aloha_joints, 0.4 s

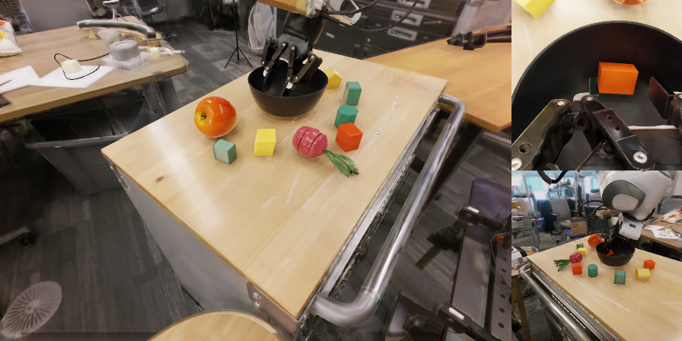R joints -12 26 0 -107 41 127 62, 642 -27 43, 13 51 -85, 98 -21 2, 52. Camera 352 387 299, 46 -54 -70, -78 -63 -3
[-0.205, 0.450, -0.005, -1.862, 0.712, 2.208, 1.087, 0.59]

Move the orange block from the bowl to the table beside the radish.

[-0.222, 0.437, 0.013, -1.888, 0.711, 2.228, 1.092, 0.60]
